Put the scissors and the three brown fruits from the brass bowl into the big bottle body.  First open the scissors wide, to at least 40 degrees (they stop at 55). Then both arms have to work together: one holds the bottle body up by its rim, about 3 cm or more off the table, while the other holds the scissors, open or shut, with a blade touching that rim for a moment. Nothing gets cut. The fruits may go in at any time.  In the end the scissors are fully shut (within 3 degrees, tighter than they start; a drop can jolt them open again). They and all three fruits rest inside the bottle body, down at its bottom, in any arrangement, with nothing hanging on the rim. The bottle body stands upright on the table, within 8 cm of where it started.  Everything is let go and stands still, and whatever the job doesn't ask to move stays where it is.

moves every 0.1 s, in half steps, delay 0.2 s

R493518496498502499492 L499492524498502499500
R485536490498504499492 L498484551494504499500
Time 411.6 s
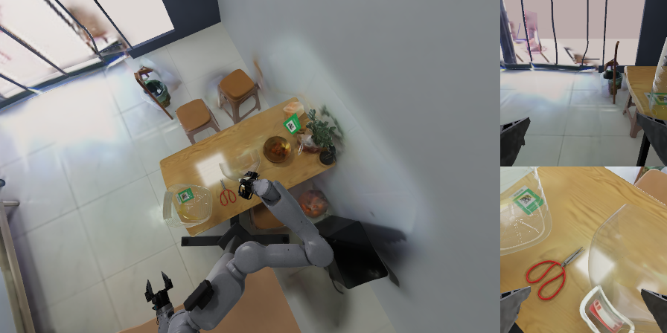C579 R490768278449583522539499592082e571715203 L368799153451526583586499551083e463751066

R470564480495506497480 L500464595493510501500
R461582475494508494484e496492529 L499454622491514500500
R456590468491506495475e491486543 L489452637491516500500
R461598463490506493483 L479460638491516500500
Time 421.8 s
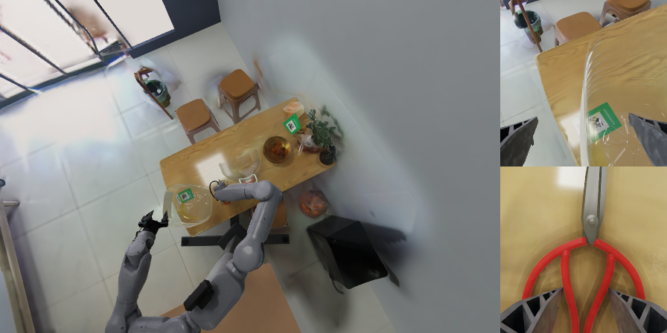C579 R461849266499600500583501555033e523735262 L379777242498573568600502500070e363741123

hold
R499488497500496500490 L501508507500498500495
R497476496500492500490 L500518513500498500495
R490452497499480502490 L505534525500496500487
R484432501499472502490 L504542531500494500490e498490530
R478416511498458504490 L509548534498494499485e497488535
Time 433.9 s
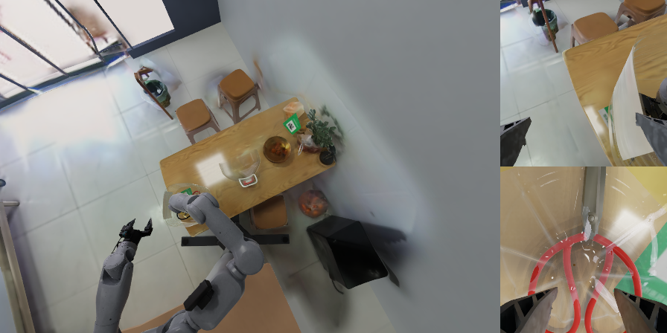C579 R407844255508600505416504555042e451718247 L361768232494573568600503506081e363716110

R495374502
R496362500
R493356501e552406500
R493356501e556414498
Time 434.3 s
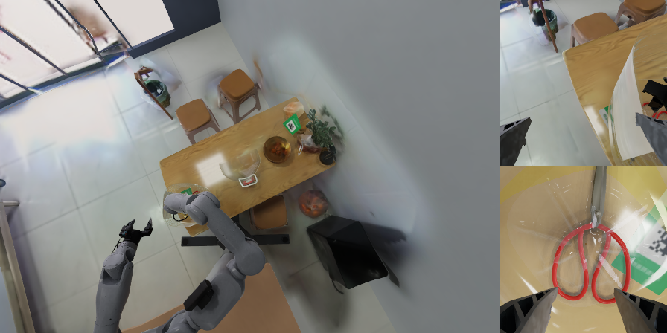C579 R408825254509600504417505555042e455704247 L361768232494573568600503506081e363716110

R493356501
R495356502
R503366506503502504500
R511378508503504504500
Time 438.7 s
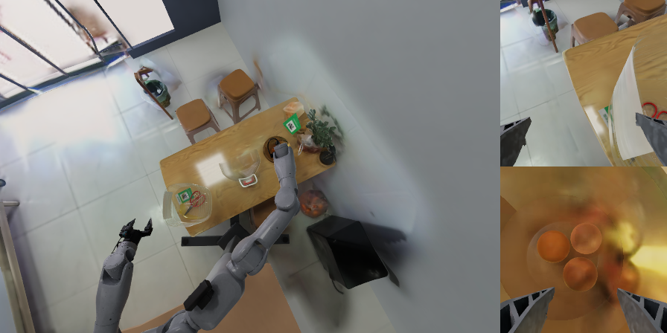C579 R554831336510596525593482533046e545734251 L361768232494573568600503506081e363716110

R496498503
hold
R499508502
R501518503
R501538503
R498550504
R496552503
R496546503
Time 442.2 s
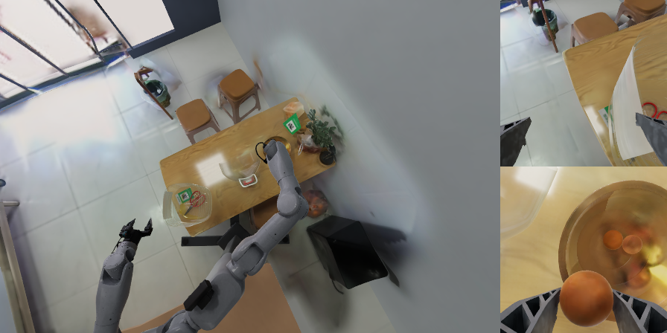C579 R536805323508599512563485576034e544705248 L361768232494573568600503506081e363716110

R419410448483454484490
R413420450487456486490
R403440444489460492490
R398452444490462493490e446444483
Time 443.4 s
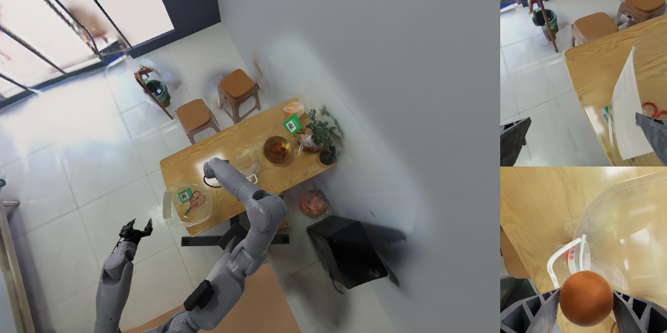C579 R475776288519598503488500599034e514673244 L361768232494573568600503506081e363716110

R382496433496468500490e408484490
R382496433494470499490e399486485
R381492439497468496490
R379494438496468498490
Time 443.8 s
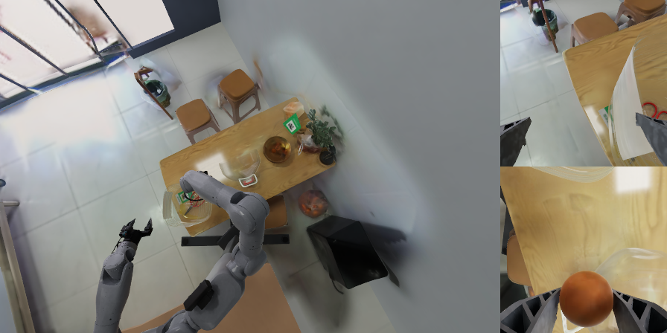C579 R451775274518598503467504594034e499672244 L361768232494573568600503506081e363716110

R378496436496470498490
R378496436496470498490
R390512442497472501490
R406528450497476501490
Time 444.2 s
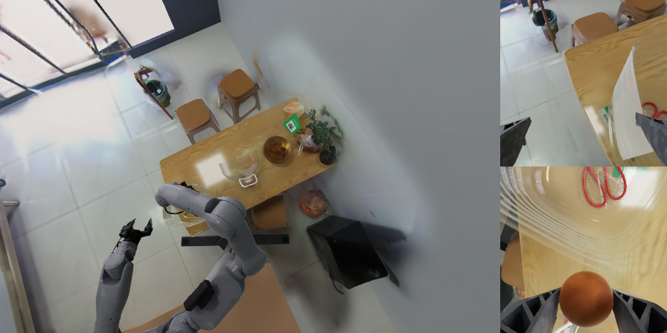C579 R427773262519598504449507585034e480672240 L361768232494573568600503506081e363716110

R440562464498484499490
R462588473498488499490
R491618484496494498490
R505632491
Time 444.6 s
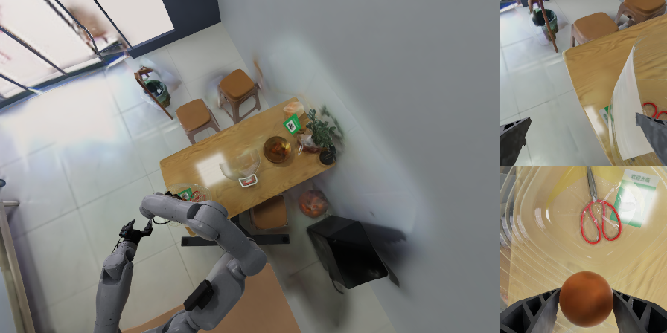C579 R410781253517598506437507577034e465679239 L361768232494573568600503506081e363716110

R514640494
R516640495
R518642496
R518642496
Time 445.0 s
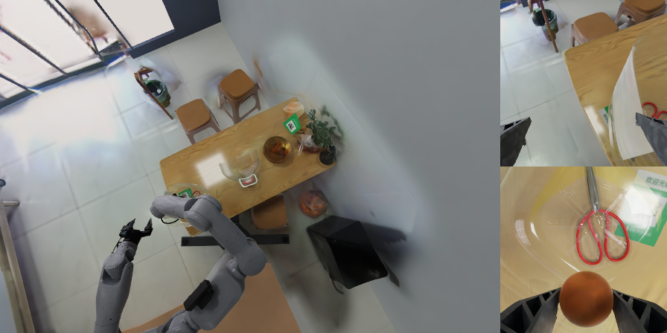C579 R410807252517598506435507576034e458693244 L361768232494573568600503506081e363716110

R516630495
R514616494e485596510
R511586497e492574507
R507560495
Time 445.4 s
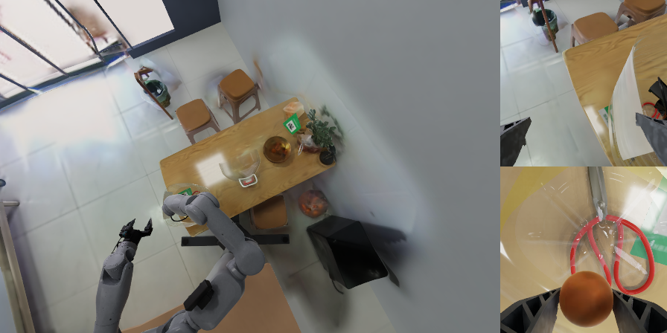C579 R412830252517598505435508576034e453709247 L361768232494573568600503506081e363716110

R502528501
R502510501
R500500504
R500500504
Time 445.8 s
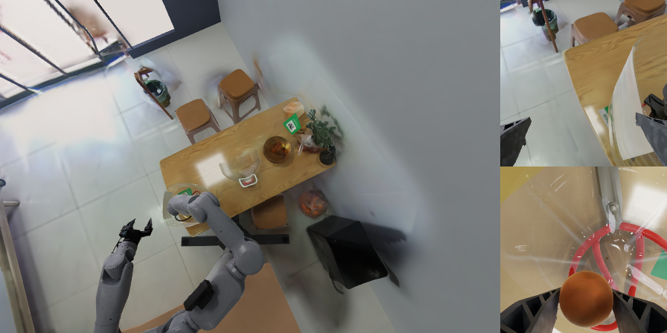C579 R413843251518598504435509576034e451720248 L361768232494573568600503506081e363716110

R500500504
R500500504
R500500504
R500500504
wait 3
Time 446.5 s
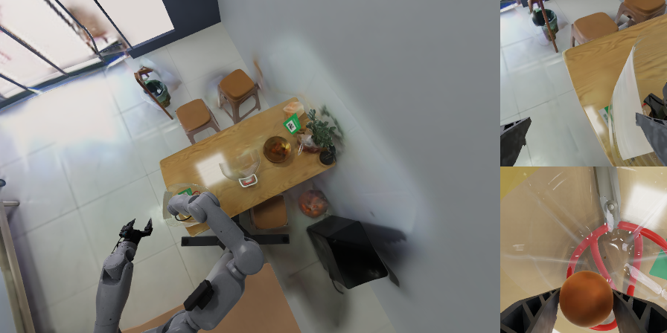C579 R413843251518598504435508576034e451720248 L361768232494573568600503506081e363716110

hold
R500500500500500500514
R500500500500500500512
R500500500500500500510
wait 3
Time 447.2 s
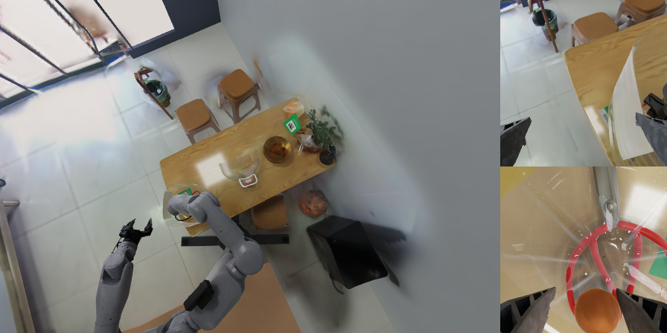C579 R413843251518598505435508576045e451720248 L361768232494573568600503506081e363716110

R498488499
R497476501
R495434502
R491402500
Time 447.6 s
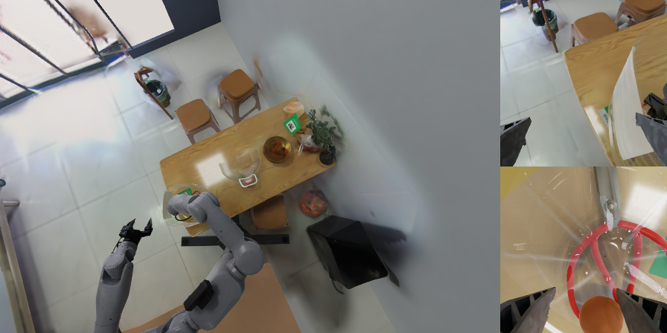C579 R413842251518598504435508576045e452718248 L361768232494573568600503506081e363716110

R483372502
R483362502
R479354505
R482354504
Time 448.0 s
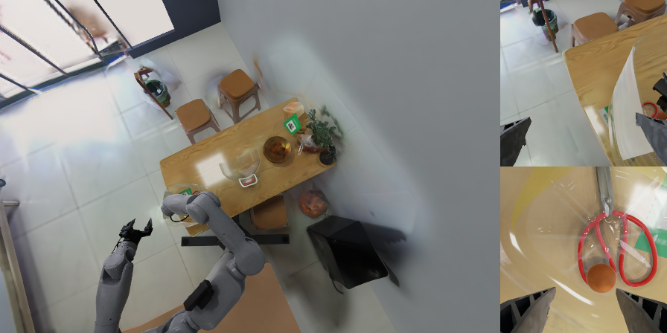C579 R413823251519598504435510576045e455705247 L361768232494573568600503506081e363716110

R482356504
R484356505
R493370512504504502500
R504384518504506502500
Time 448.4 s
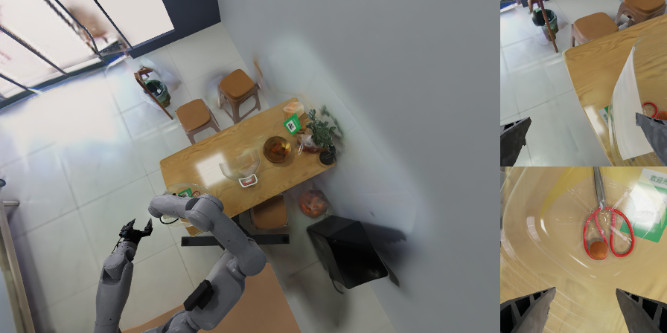C579 R411795251519598503436510576045e461687243 L361768232494573568600503506081e363716110

R537416538504512500500
R558440553504518500500
R590474566504526497500
R604492573504528497500
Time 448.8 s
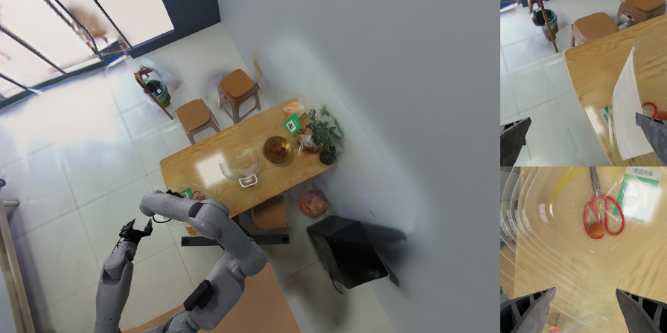C579 R415776256520598504440509580045e469677239 L361768232494573568600503506081e363716110

R615502579502530496500
R613502578502532496500
R613504578504532497500
R614504576504532497500
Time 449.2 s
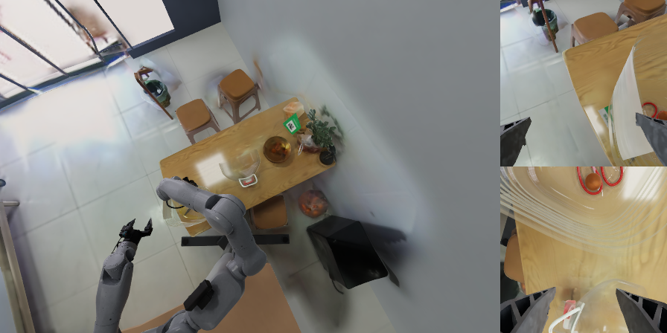C579 R435774271523597502457508590045e483674244 L361768232494573568600503506081e363716110

R614504576502532496500
R611504577502532496500
R610504579503530499500
R611504577503530499500
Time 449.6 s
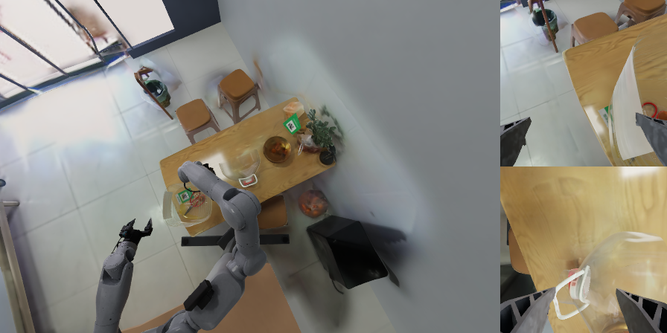C579 R458775287526596499478507597045e495675247 L361768232494573568600503506081e363716110

R613504578504532497500
R612504579504532497500
R612506579504532497500
R613508578502532496500
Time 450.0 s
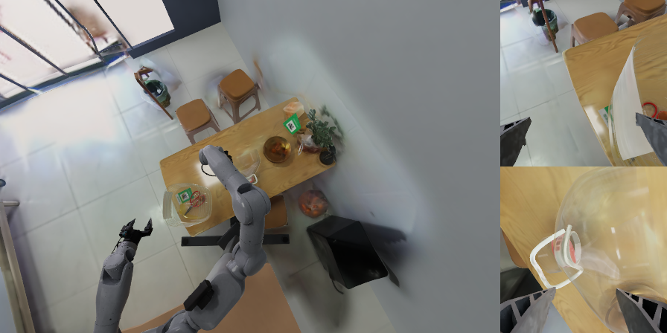C579 R480776303528596496498505600045e503678250 L361768232494573568600503506081e363716110

R612512575504532497500
R610518574505534498500
R602534563508538502500
R597546556511542506500
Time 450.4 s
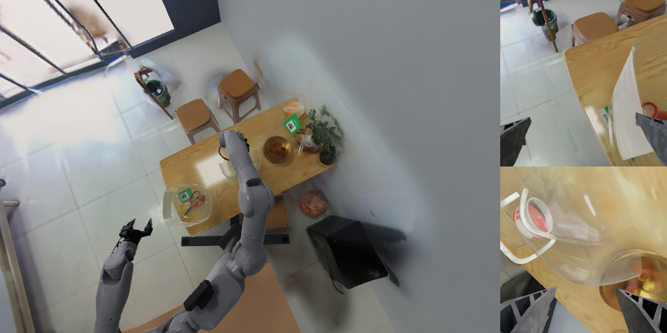C579 R502777318528596492520502598045e508686256 L361768232494573568600503506081e363716110

R589564545513546514500
R581578540517550518500
R571594528522554523500
R566602521524556526500
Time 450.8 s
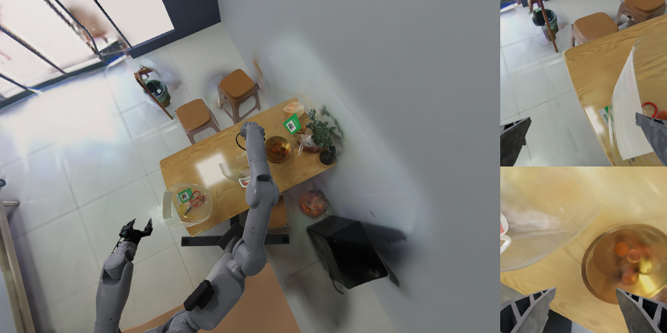C579 R520787330519598494549496587045e515698260 L361768232494573568600503506081e363716110

R558606515523556530500
R555606516523556530500
R561604517524556528500
R566606512524556528500
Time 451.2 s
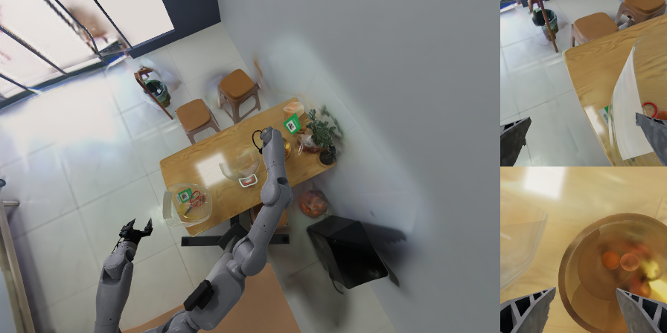C579 R532806336502600509579493561045e531711259 L361768232494573568600503506081e363716110

R557594508519558519500
R556582498511560508500
R528560494504562505500
R513550489498564499500
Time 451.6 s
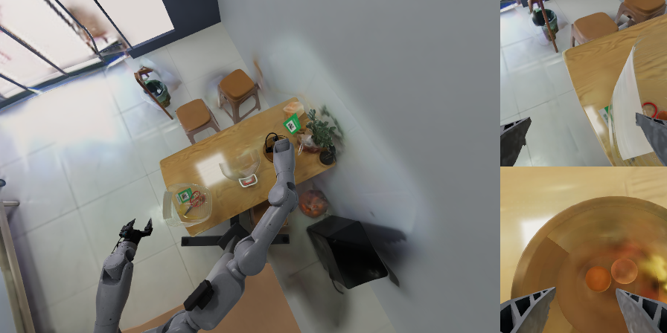C579 R542824341492596528597502523045e539723256 L361768232494573568600503506081e363716110

R496526491497534501500
R489510494
R496502500
R496500500
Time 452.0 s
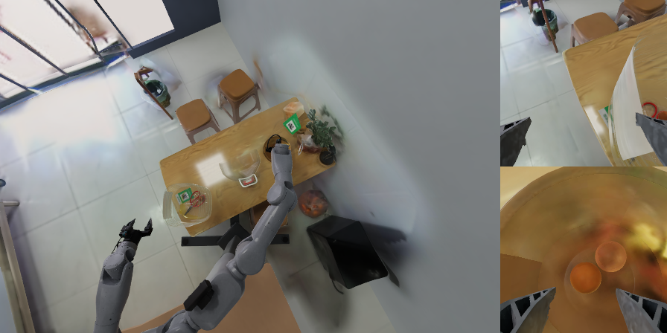C579 R546831340501595530599503490045e538725256 L361768232494573568600503506081e363716110

R495498502
R495498502
R495500502
R495500502
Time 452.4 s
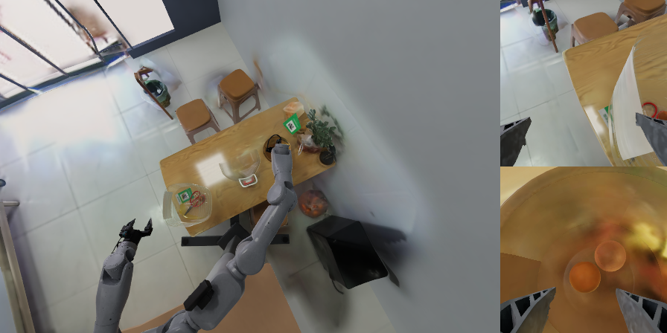C579 R546831340501595530599502490045e538725256 L361768232494573568600503506081e363716110

R495500502
R495498502
R495498502
R495500502
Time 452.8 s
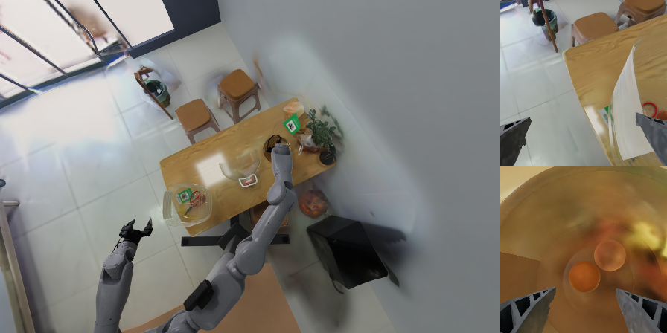C579 R546832340501595530599503490045e538726257 L361768232494573568600503506081e363716110

R495500502
R496500500
R496498503
R497498501
hold
R496500500
R496500500
R496500500
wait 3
R496500500
hold
hold
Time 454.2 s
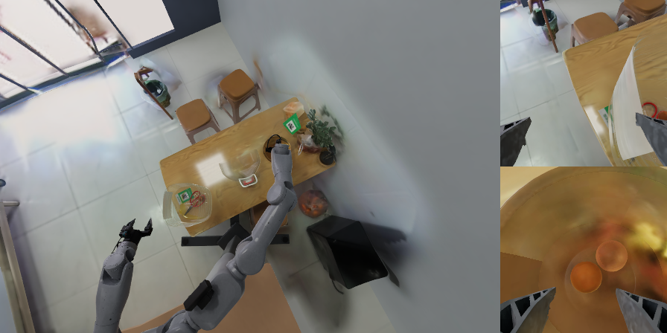C579 R545832340500595530599503490045e537726257 L361768232494573568600503506081e363716110

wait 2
R501510503
R501518503
R505536503
R504548505
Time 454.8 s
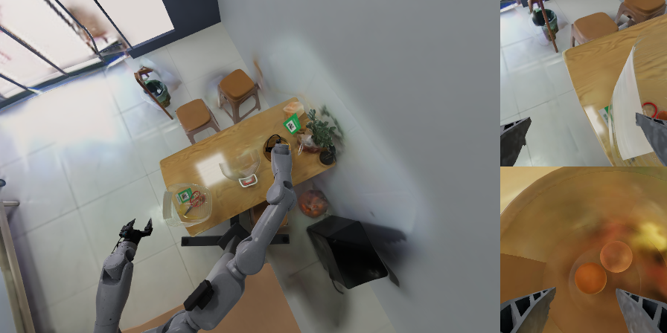C579 R545833340499595530599504489045e536727257 L361768232494573568600503506081e363716110

R508552502498496495500
R509548500497496494500
R507542499498498495500
R505538498
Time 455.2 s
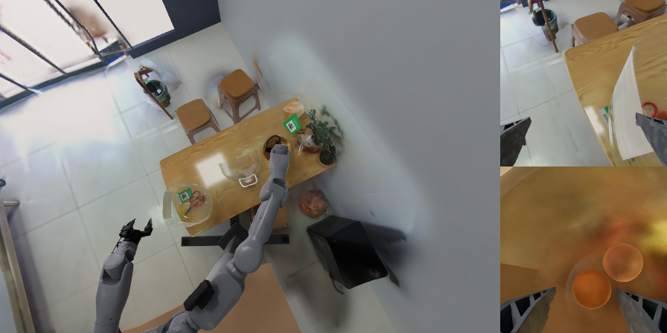C579 R545840342498595531599505489045e529733260 L361768232494573568600503506081e363716110

R504526497
R504516497
R501508498498498499460
R498504499498498499460
